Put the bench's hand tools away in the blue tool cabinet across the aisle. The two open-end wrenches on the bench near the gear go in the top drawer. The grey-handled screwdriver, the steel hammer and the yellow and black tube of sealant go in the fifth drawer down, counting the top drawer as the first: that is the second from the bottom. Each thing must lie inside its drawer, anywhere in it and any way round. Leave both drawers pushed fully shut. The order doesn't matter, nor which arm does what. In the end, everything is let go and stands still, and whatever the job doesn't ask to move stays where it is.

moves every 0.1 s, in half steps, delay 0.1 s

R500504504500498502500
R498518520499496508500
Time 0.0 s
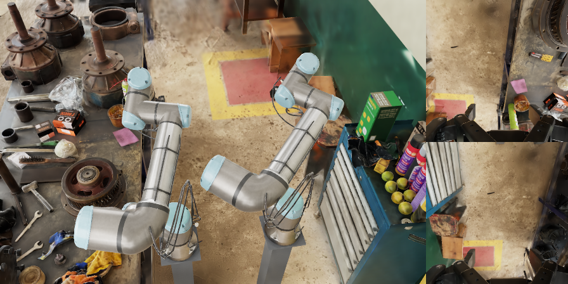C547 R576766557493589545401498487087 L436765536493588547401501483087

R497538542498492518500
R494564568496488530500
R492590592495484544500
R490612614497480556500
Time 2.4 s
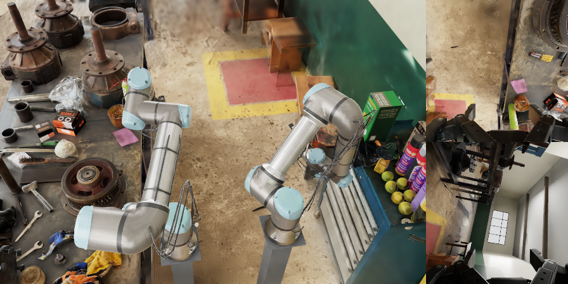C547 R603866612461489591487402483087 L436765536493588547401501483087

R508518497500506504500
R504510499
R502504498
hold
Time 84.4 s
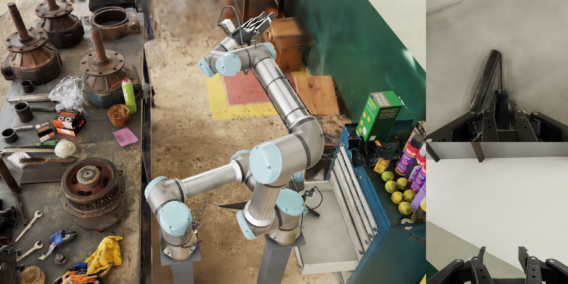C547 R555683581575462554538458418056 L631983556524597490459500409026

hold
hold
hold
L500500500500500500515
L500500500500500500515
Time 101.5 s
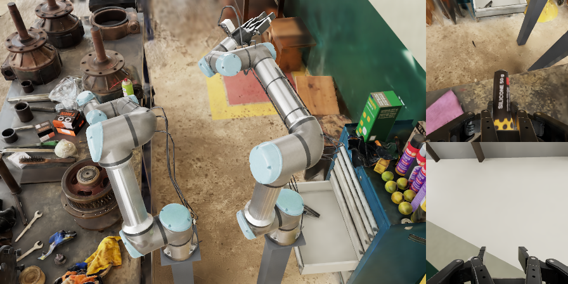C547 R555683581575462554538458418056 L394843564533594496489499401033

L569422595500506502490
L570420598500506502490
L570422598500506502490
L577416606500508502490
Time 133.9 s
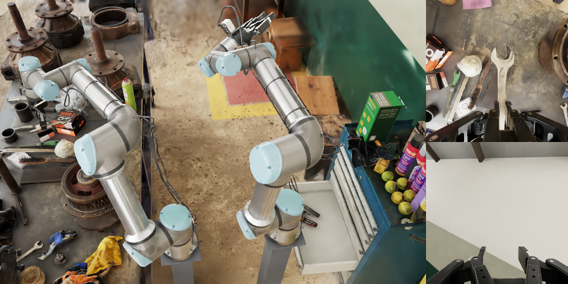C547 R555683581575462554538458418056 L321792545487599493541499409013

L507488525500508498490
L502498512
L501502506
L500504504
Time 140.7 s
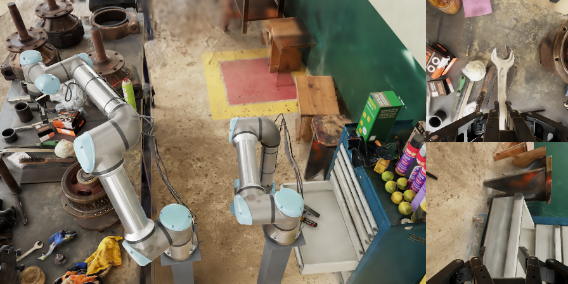C547 R594966558579547539543412521056 L322791548488599493538499407013

R514498504500498500460
R522498503500498498460
R530498506
R532498506502500498460
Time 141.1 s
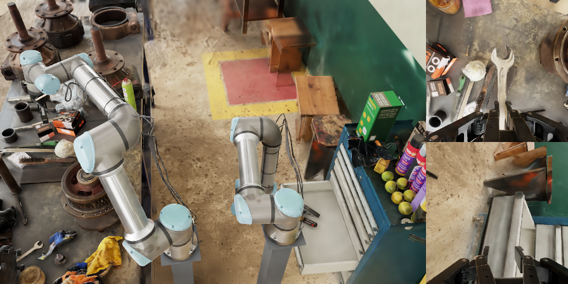C547 R596967558579547539542412522031 L322791548488599493538499407013

R533498508502500500469
R531496508502500500483
R529496508502500500484
R527496507500500500492
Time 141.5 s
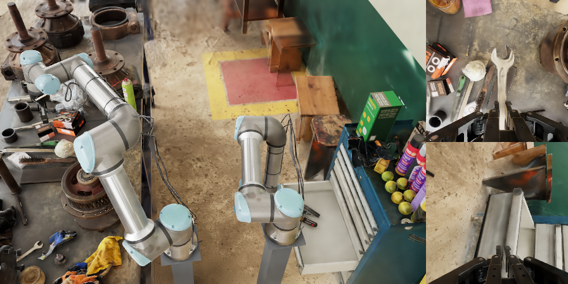C547 R600967559579547539542412521001 L322791548488599493538499407013

R528496505
R528496505
R528496505
R532496506
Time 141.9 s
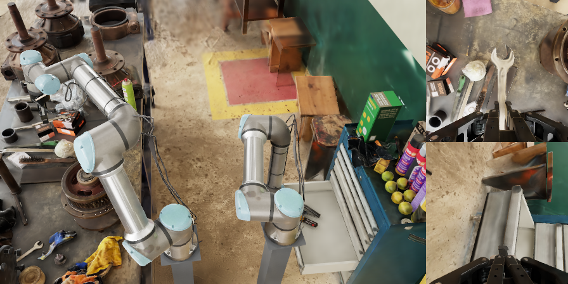C547 R603967559579548539542412522000 L322791548488599493538499407013

R533496506
R539496507
R543496507
R547496508
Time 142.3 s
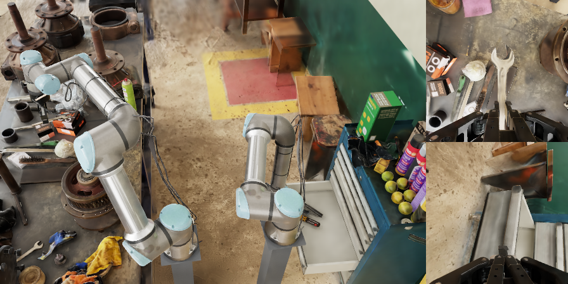C547 R607967559579548539542412522000 L322791548488599493538499407013

R549496508
R551496508
R551496508
R551496508
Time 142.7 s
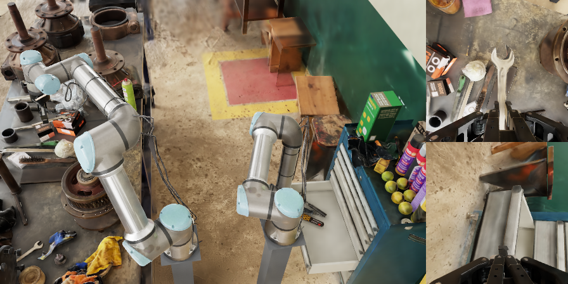C547 R613967560579548539542412522000 L322791548488599493538499407013

R549496508
R551496508
R551496508
R551496508
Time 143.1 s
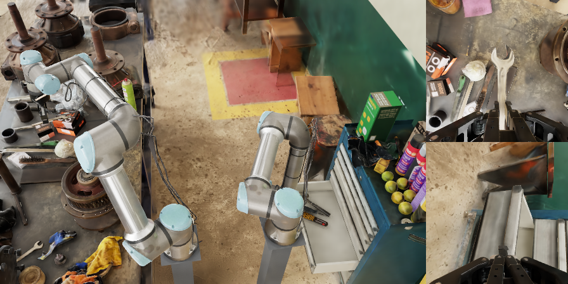C547 R619967560579548539542412522000 L322791548488599493538499407013

R551496508
R551496508
R553496509
R553496509
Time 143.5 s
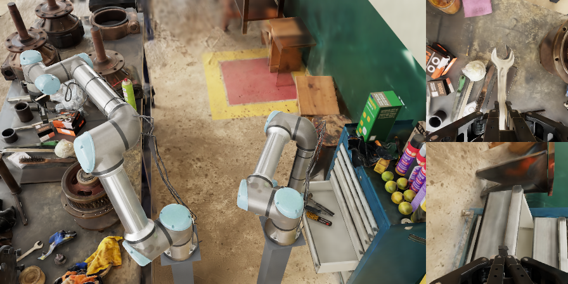C547 R624967561579548539542412522000 L322791548488599493538499407013

R551494508
R551494508
R551494508
R553494509
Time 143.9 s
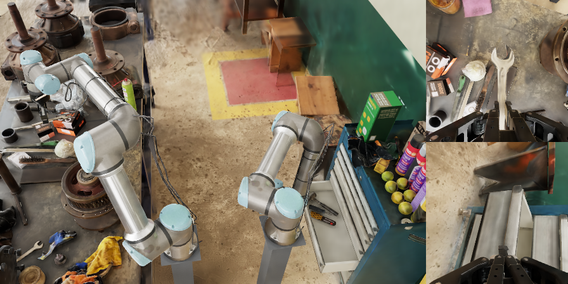C547 R630967561579548539543412522000 L322791548488599493538499407013

R553494509
R553494509
R555494509
R555494509
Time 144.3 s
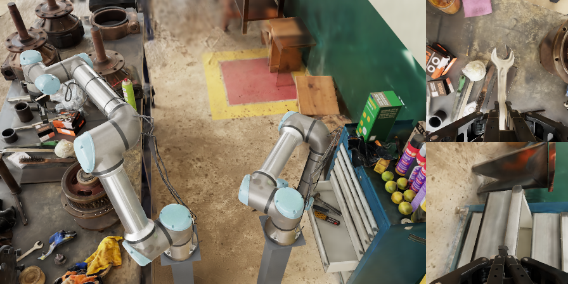C547 R636967561578548539543412522000 L322791548488599493538499407013

R553496509
R553496509
R553496509
R553496509
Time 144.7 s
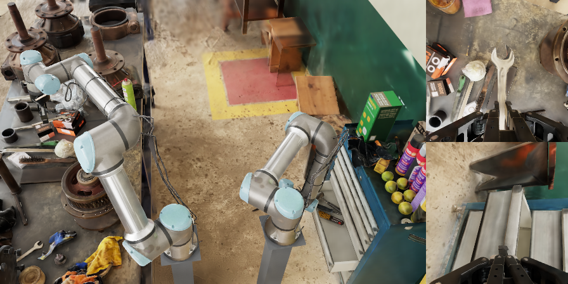C547 R642967562578548539543412522000 L322791548488599493538499407013

R555494509
R555494509
R555494509
R555494509
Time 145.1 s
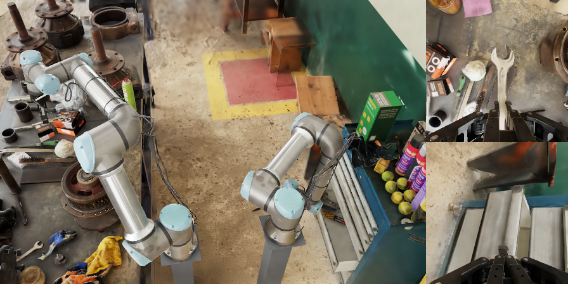C547 R647967562578548539543412522000 L322791548488599493538499407013

R555494509
R555494509
R555494509
R553494509
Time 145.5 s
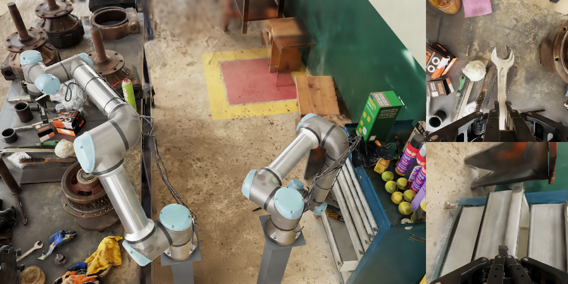C547 R653967563578548539543412522000 L322791548488599493538499407013

R551494508
R547494508
R545494508
R541494507
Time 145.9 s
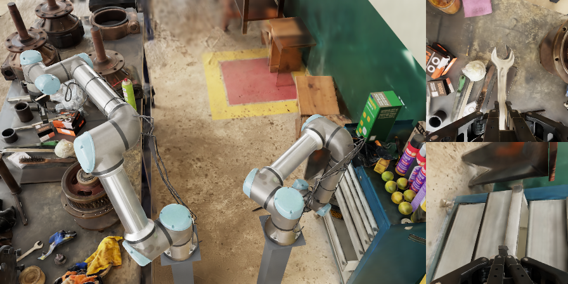C547 R659967563578548539543412522000 L322791548488599493538499407013

R537494507
R535494506
R532494506
R529494508
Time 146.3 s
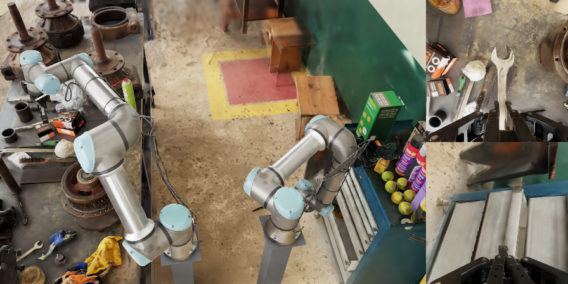C547 R663967564578548539543412522000 L322791548488599493538499407013

R527494507
R523494507
R521494507
R519494506
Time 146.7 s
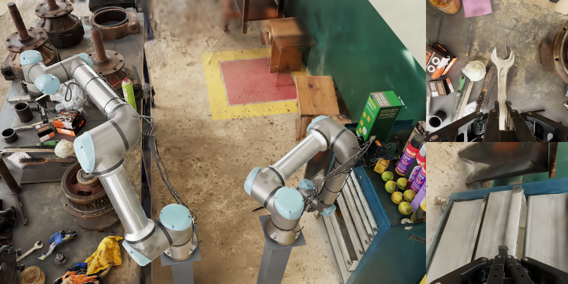C547 R665967564578548539543412522000 L322791548488599493538499407013

R520494504
R520494504
R518494504
R518494504
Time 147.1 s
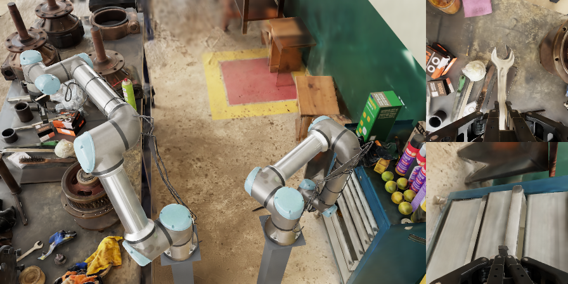C547 R667967564578548539543412522000 L322791548488599493538499407013

R515494506
R513494506
R513494506
R514494504
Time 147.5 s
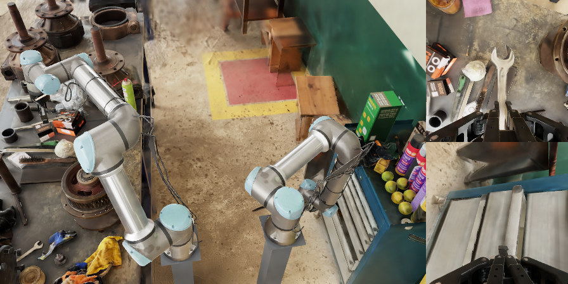C547 R668967564578548539543412522000 L322791548488599493538499407013

R514494504
R516494504
R516494504
R514494504
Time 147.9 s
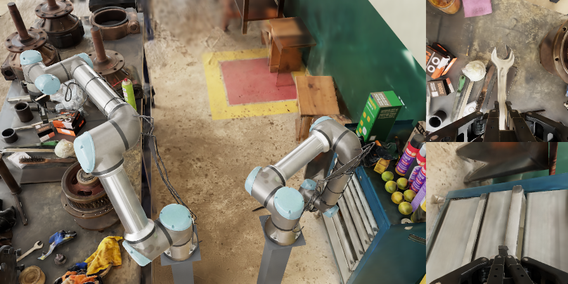C547 R668967564578548539543412522000 L322791548488599493538499407013

R513494506
R513494506
R513494506
R511494505
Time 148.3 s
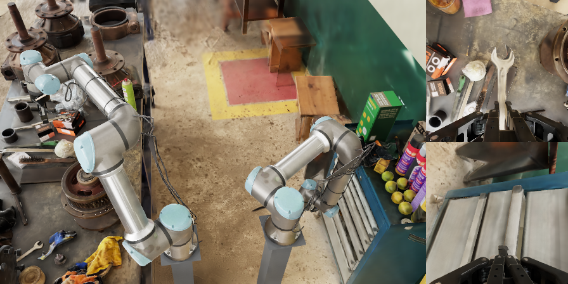C547 R669967564578548539543412522000 L322791548488599493538499407013

R509494505
R508494503
R508494503
R508494503
R507494505
R505494505
R505494505
R505494505
R508494503
R508496503
R508496503
R510496503
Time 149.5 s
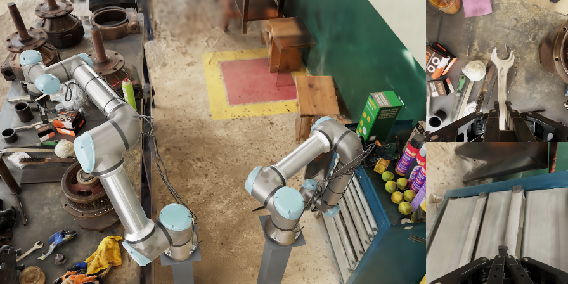C547 R670967564579548539543412522000 L322791548488599493538499407013

R510496503
R510496503
R510496503
R510496503
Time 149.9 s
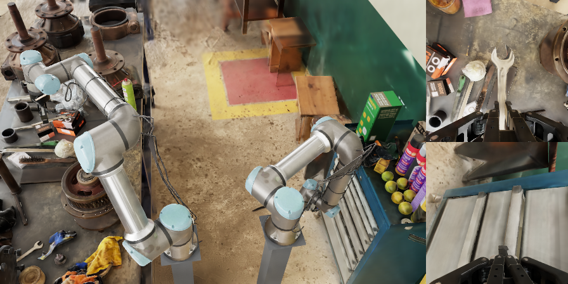C547 R671967564579548539542412522000 L322791548488599493538499407013

R510496503
R510496503
R508496503
R508496503
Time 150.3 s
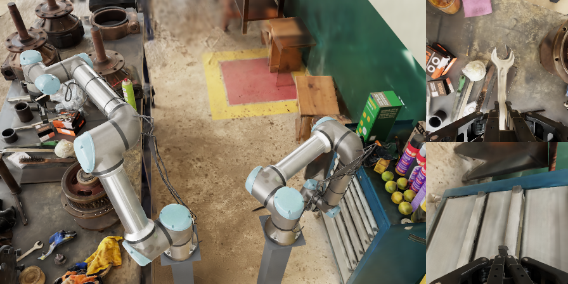C547 R671967564579548539543412522000 L322791548488599493538499407013

R508496503
R510496503
R510496503
R510498503
R508498503
